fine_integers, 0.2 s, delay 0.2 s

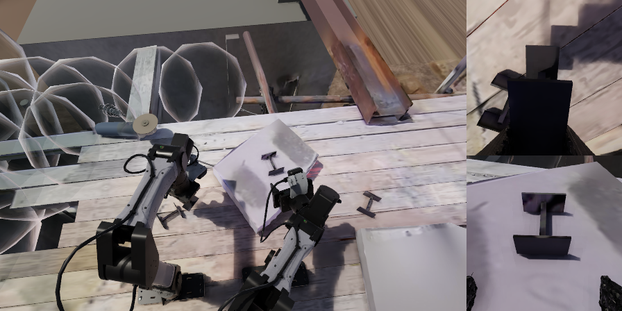R 259 -225 128, 88 20 -42, 22 -98 0, 84. L 245 98 125, -1 1 -100, -61 -79 0, 30. Camera -111 -38 932, 52 -4 -85, -10 -99 -2
25852,-22520,12767,-25376,-2884,-16202,8378,24496,9788,12524,-29633,10161,197,2954

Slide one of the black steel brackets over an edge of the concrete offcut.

25844,-22513,12746,-25376,-2887,-16206,8374,21417,3712,12308,-27432,15480,-47,0
